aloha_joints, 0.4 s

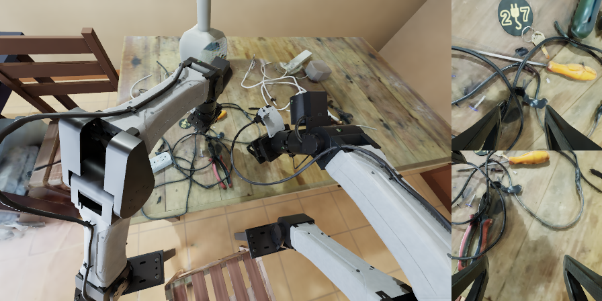R joints -3 61 47 -45 -14 -23, 268 -202 143, 51 22 -83, 40 -92 0, 77. L joints -38 128 116 -66 -8 -83, 395 -51 96, 24 -2 -97, 70 -69 19, 46. Camera 49 1 566, 43 -19 -88, -21 -97 11
[-0.665, 2.228, 2.020, -1.150, -0.132, -1.455, 0.47, -0.045, 1.070, 0.824, -0.788, -0.248, -0.395, 0.78]

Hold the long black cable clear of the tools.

[-0.667, 2.245, 2.036, -1.162, -0.147, -1.459, 0.46, -0.045, 1.070, 0.824, -0.788, -0.248, -0.395, 0.77]
